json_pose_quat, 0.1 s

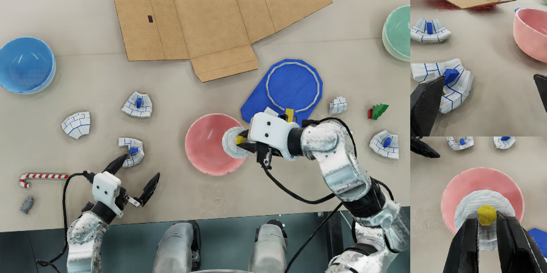R 285 -68 130, 20 75 -63, 96 -26 -1, 15. L 257 143 42, 78 -58 -25, -54 -82 19, 82. Camera 140 12 826, 22 -1 -98, -5 -100 0
{"right": {"position": [0.285, -0.068, 0.130], "rotation": [0.263, -0.720, -0.546, -0.338], "gripper": 0.015}, "left": {"position": [0.257, 0.143, 0.042], "rotation": [0.249, 0.770, -0.171, 0.562], "gripper": 0.082}}

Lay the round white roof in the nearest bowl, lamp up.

{"right": {"position": [0.295, -0.032, 0.108], "rotation": [0.244, -0.731, -0.559, -0.306], "gripper": 0.000}}
